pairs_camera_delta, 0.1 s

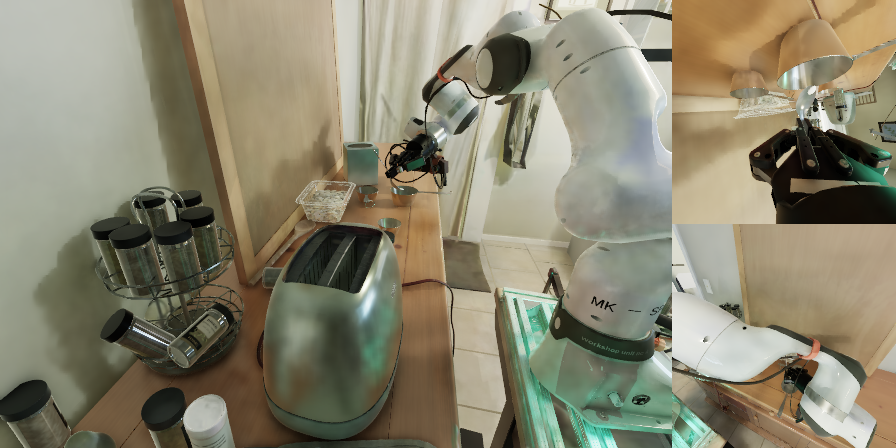R 164 -149 995, -69 63 -36, 59 20 -78, 8. Camera 419, -2 -90 -44

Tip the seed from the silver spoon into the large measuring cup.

position x=+8 y=+4 z=+14 rotation rx=-3.1 ry=-4.4 rz=+7.8 grip=-8
